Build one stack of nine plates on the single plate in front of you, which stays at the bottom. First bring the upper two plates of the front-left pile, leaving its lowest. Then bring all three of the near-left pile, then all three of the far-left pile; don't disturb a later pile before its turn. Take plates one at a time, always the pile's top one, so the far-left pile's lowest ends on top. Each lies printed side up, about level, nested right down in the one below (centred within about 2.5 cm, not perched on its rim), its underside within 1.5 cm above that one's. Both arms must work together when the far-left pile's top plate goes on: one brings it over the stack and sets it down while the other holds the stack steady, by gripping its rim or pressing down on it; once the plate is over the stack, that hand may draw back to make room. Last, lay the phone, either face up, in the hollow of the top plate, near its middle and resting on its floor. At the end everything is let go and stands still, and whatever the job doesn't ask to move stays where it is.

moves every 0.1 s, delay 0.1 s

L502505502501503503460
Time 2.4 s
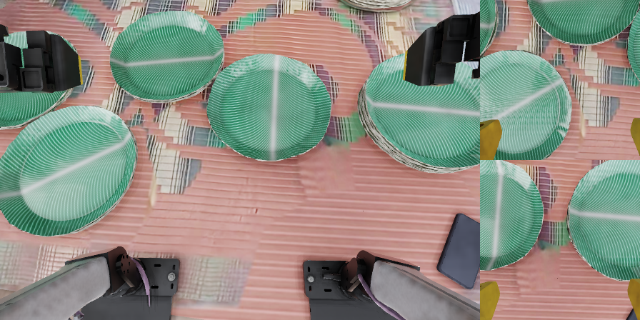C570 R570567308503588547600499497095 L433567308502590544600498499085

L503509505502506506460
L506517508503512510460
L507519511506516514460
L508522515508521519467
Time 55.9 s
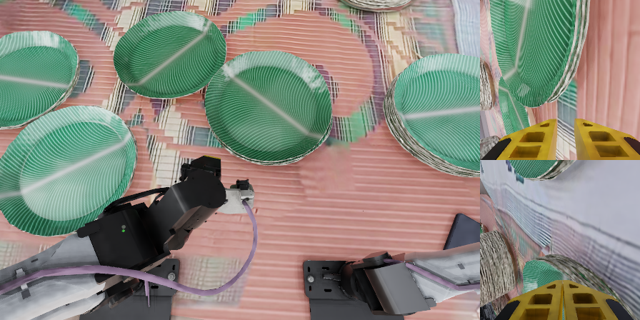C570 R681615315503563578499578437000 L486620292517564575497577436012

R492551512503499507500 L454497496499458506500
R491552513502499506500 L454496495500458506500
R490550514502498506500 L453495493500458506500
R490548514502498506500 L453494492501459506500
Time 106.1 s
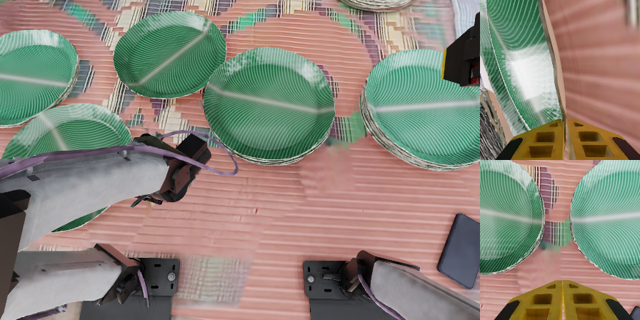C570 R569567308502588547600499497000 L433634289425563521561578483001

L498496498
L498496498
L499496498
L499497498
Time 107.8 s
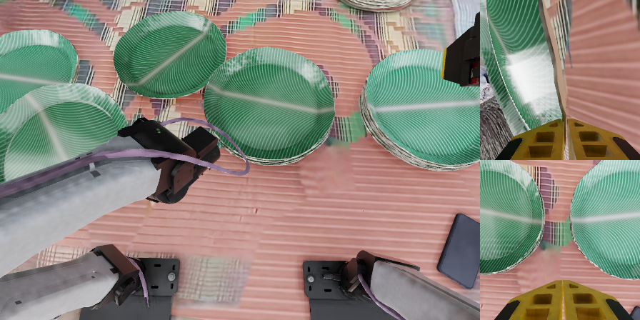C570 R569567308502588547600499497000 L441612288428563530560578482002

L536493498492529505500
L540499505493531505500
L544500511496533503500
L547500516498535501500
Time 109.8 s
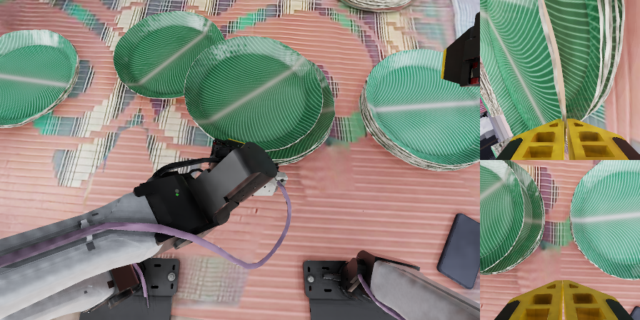C570 R569567308502588547600499497000 L499618300516566574474575439001

L521498502502508493500
L518499501501507493500
L516501501500506494500
L515501500500505494500
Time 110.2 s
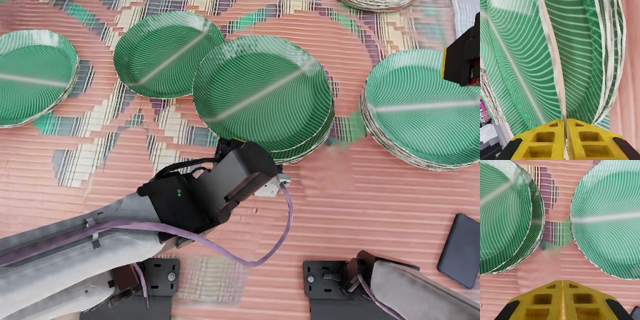C570 R569567308502588547600499497000 L502617301520565574474576440002

L512501500501504495500
L509499501501503495500
L507497501501502496500
L505496502501501497500
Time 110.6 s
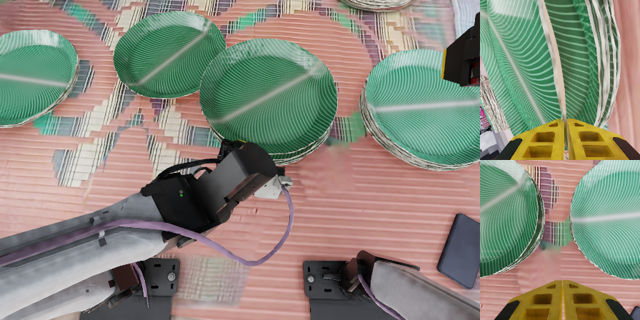C570 R569567308502588547600499497000 L504618300525564573474577441002

L502497502
L500498501
hold
hold
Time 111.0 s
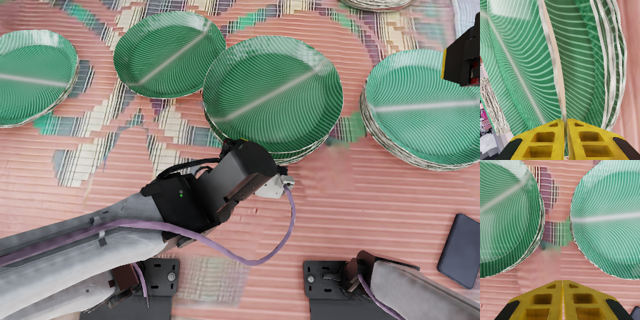C570 R569567308502588547600499497000 L505618301526563573475577442002

hold
L499508500
L499516500
L499524500
L499527500
L500519501
L502512502502500497500
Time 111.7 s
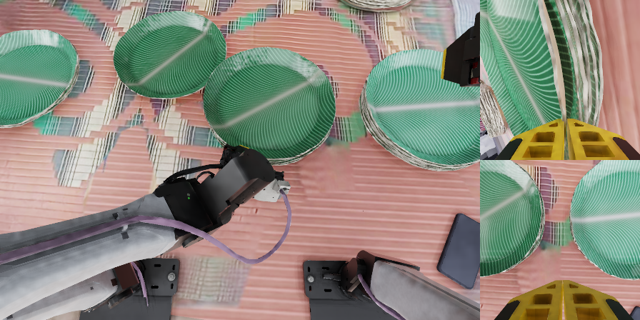C570 R569567308502588547600499497000 L504626300525564572474576441001

L502506501
L501504500
L500503500500500499514
L499502500500500500511
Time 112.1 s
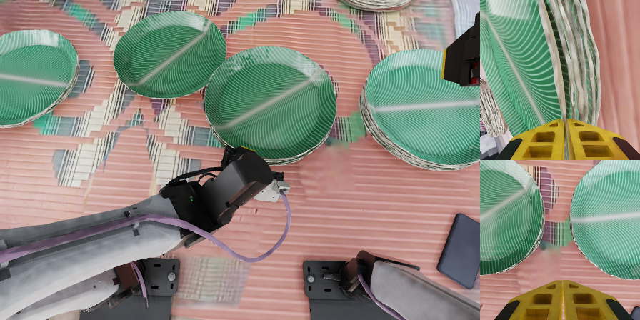C570 R569567308502588547600499497000 L505626301526563573475578442005

L499503499499500500507
L498504498
L498504498
L499504498
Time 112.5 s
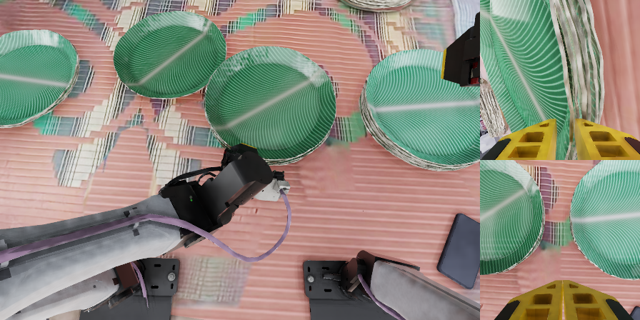C570 R569567308502588547600499497000 L505627301526563573476578442013

L495499489
L491495479
R494507504499501503500 L480481474500498500500
R488514508497502507500 L472466476500495500500
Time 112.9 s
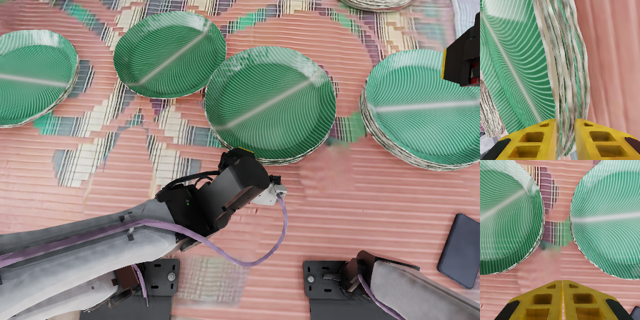C570 R569567308502588547600499497000 L503626296527564572474577441013

R479526515493504513500 L446469493501487500500
R470535521491505518500 L424482505499481503500
R461544528489506523500 L408497515498476505500
R455549531488508527500 L404506516496476506500
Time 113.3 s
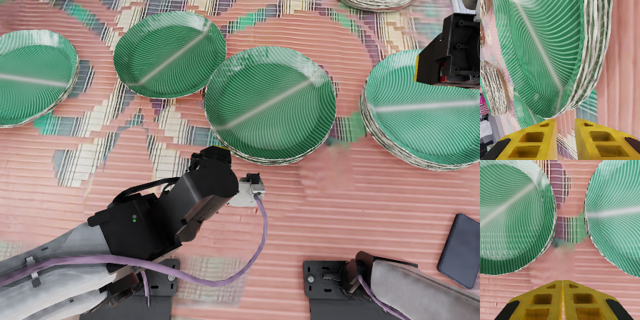C570 R562577312492592537599512493000 L484615298517560578490580441013

R451550534487509529500 L409509515496480506500
R449551536487510531500 L415507515496483504500
R448550536487511532500 L421505515497485503500
R447550536488511532500 L425503517497487502500
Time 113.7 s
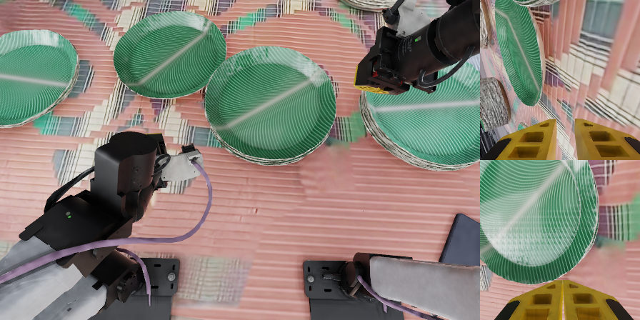C570 R548595321469592523592535481000 L450617305488562577507578438013

R454552531490509528500 L429500520499489501500
R460554527492507524500 L430497524501489501500
R473553518496505517500 L431491529504489501500
R482550513500503511500 L429481536507489501500
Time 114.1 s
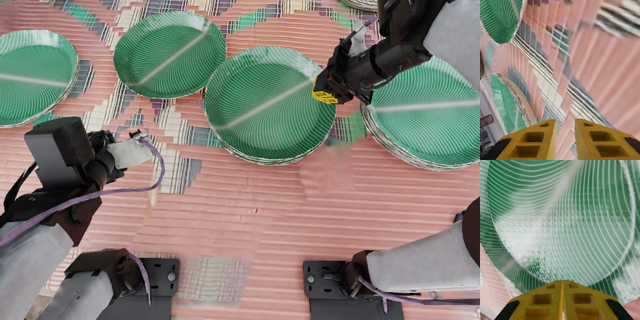C570 R536614328451586515579551468000 L422624307471570565523572434013

R490544509502502507500 L425475541510488503500
R495540508503501505500 L421475542510486504500
R499535506503500504500 L425486539509487504500
R503532503503500503500 L428495536508487504500
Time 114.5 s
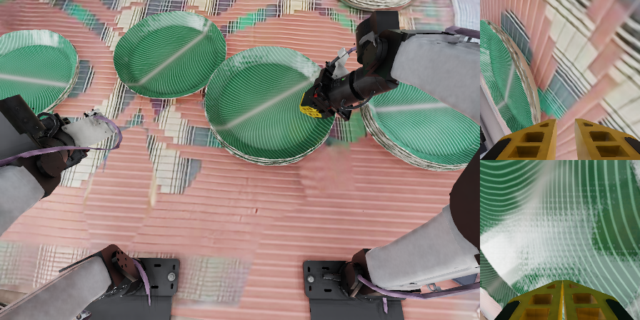C570 R535628328448584516577554466000 L396624317458568560536573442013

R506525500502499502500 L443511532507490504500
R508520499502499502500 L456521529507493504500
R509516498502498502500 L473523523507496504500
R509517496 L481518520507498504500
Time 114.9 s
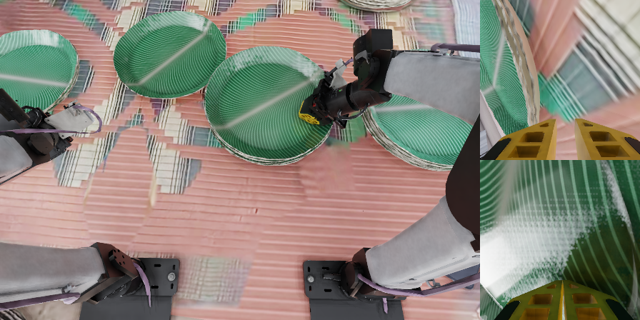C570 R536632329445581519575558468000 L382638323453569555541572444013

R507517495 L486505517508499505500
R506516494 L490499514508499505500
R506516494497499497500 L494500508505499503500
R506515493497500497500 L497504504503499501500
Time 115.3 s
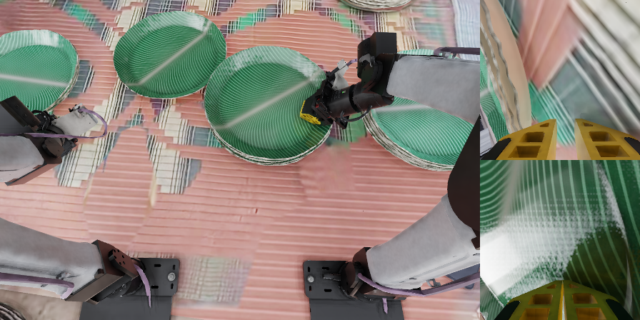C570 R536633329443580520574560470000 L379639326450564559539577449013

R506515493496500497500 L500507500
R506515493496500497500 L501509498
R506515493496500497500 L502510497
R506514493496501497500 L502510496
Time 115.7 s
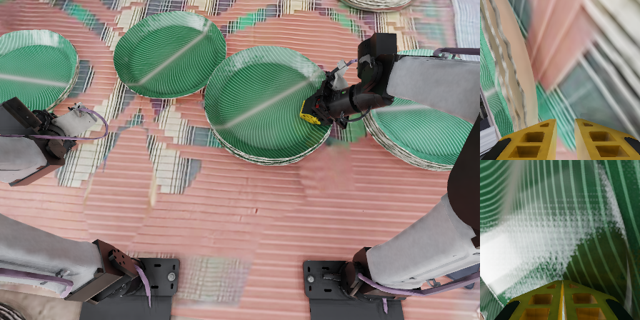C570 R536633329442579520574561471000 L378638327449561561537579451013

R506514493496501496500 L503510496498499498500
R506513493495501496500 L503510495497499498500
R506513492495501496500 L503510495497499497500
R506513492495501496500 L503510495497499497500
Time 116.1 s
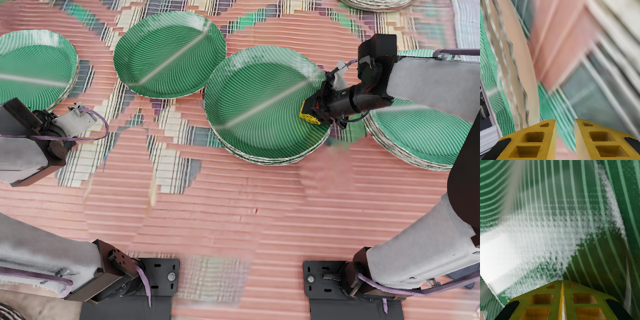C570 R536633329442579520573562472000 L378638327449560561537580452013

R506513493495501496500 L503510495497499497500
R506513492495501496500 L503510495497499498500
R506513492495501496500 L503510495497500498500
R507513492495502495500 L504510495497500498500
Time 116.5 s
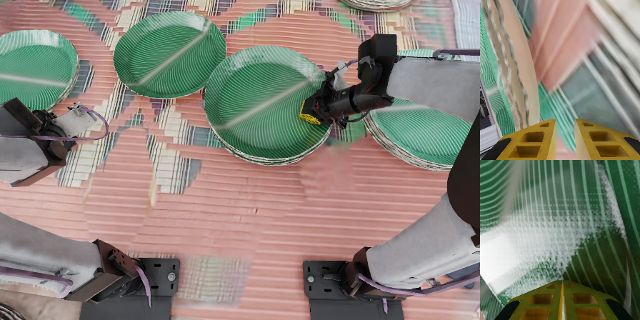C570 R536633329441578520573562472000 L378638327448560561537580453012

R506513492495501495500 L504510495496500498500
R506513492495501495500 L504510495496500497500
R506513492495502495500 L504510495496500497500
R507513492495502495500 L504499496496500497500
R507513492495501495500 L503488497497500498500
R507513492495502495500 L502478499497500498500
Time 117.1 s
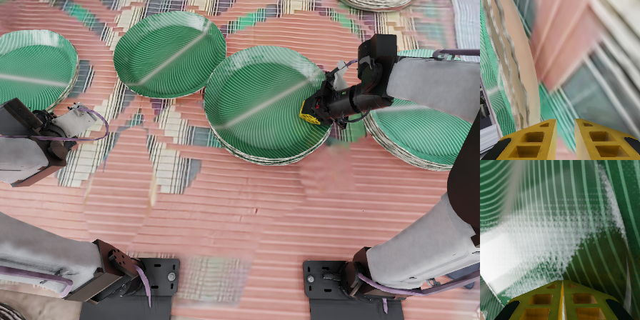C570 R536633329441578520573562472000 L379639326450563559539578451012

R507513492495501495500 L500467502
R506513492495501495500 L494467510
R507513492495502495500 L488466519504500503500
R507513492495502495500 L485464523508500506500
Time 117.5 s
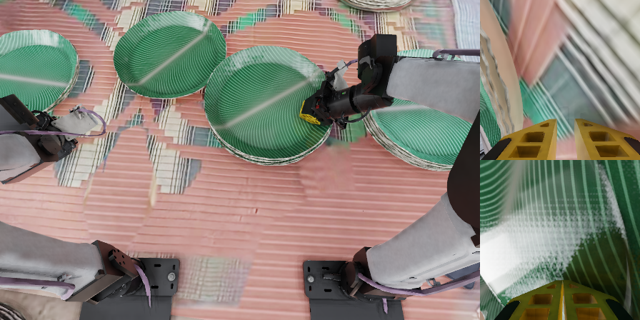C570 R536633329441578520573562472000 L380640324453571553543570444012

R507513492495502495500 L486464522510501507500
R507513492495502495500 L488468519510501507500
R507513492495502495500 L489469518510501506500
R507513492494502495500 L489468519510501507500
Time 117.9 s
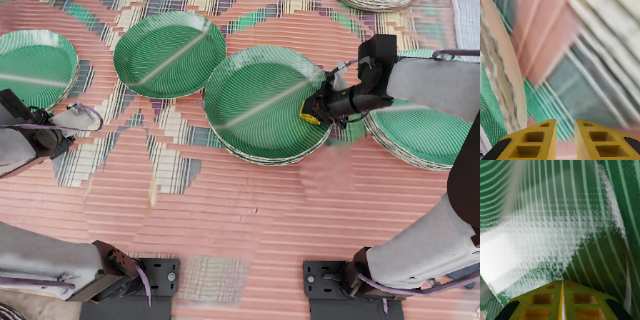C570 R536633330441578521573562472000 L380639324453571553543570444012

R507513492494502495500 L489468519510501507500
R507513492494502495500 L489469518510501507500
R507513493495502495500 L492474515509501506500
R507513493495502495500 L495480510506501504500
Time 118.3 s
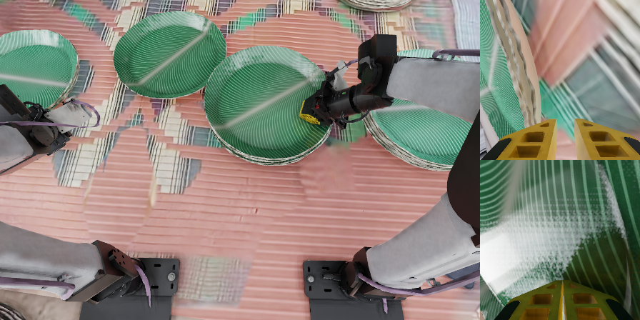C570 R536633330441578521573562472000 L377634328451566557541575448012

R507513493495502495500 L498486506504501503500
R507513492495502495500 L499491504503501502500
R507513492494502495500 L500496502
R507513492494502495500 L501501500
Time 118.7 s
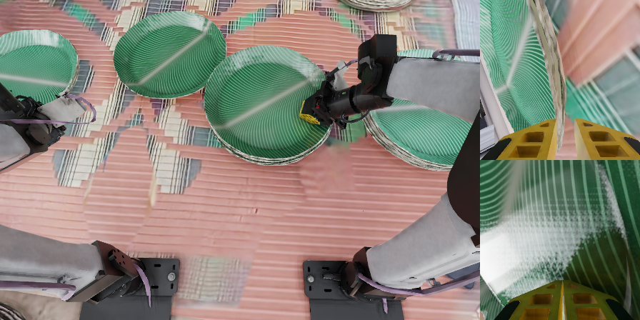C570 R536633330441578521573562472000 L376630330449563559539578451012

R507513492494502495500 L502503499
R507512493495502495500 L501503498
R507513493495502495500 L501503498
R507512493495502495500 L501502498
R507513492495502495500 L501503498
R507513492494502495500 L501503498
R507513492494502495500 L501502498
R507513492494502495500 L501502498
R507512493495502495500 L499503501
R507512493495502495500 L497504503
R507512493495502495500 L496504504
R507513493495502495500 L495504506
R507513492495502495500 L495504507
R507513492495502495500 L494505507
R507513492494502495500 L495505505
